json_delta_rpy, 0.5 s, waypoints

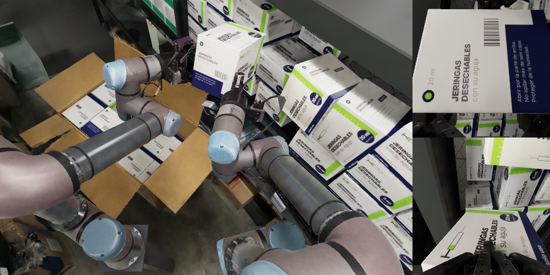R 460 -137 427, 97 -21 -14, -13 6 -99, 1. L 551 -4 420, 59 -75 -29, -28 15 -95, 88. Camera -114 -37 990, 52 1 -85, 1 -100 0

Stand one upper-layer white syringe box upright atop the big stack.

{"right": {"position": {"x": -18.0, "y": -23.5, "z": -1.7}, "rotation": {"roll": -5.0, "pitch": -7.9, "yaw": -4.4}, "grip": 0.00}, "left": {"position": {"x": -10.2, "y": -40.7, "z": 3.2}, "rotation": {"roll": -5.2, "pitch": -8.2, "yaw": -5.8}}}
